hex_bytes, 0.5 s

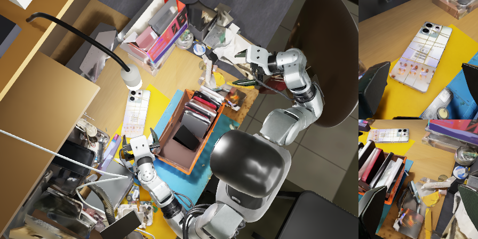R 177 957 350, -81 59 7, 13 7 99, 82. L -132 1070 167, -25 45 86, 96 3 26, 82. Camera 1142, 0 98 20, 100 0 0

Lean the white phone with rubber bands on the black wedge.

80080080080080080000080F836A15616654A1B000
